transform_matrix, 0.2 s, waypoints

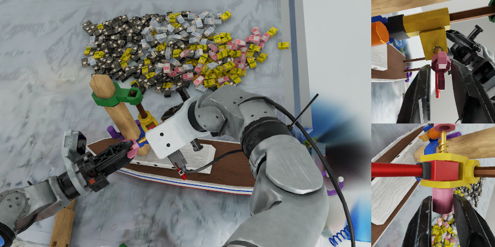R 363 5 167, 28 71 -65, 55 44 71, 19. L 310 68 166, 61 -79 -1, -14 -12 98, 17. Camera 0 -198 717, 53 25 -81, 14 -97 -21
right matrix: -0.789 0.549 0.276 0.363 0.553 0.441 0.707 0.005 0.266 0.710 -0.651 0.167; gripper: 0.019
left matrix: 0.778 -0.137 0.613 0.310 0.602 -0.116 -0.790 0.068 0.179 0.984 -0.008 0.166; gripper: 0.017

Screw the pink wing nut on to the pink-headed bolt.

right matrix: -0.789 0.549 0.277 0.363 0.554 0.440 0.706 0.005 0.266 0.710 -0.652 0.167; gripper: 0.000
left matrix: 0.780 -0.139 0.610 0.310 0.599 -0.120 -0.792 0.068 0.184 0.983 -0.010 0.163; gripper: 0.000
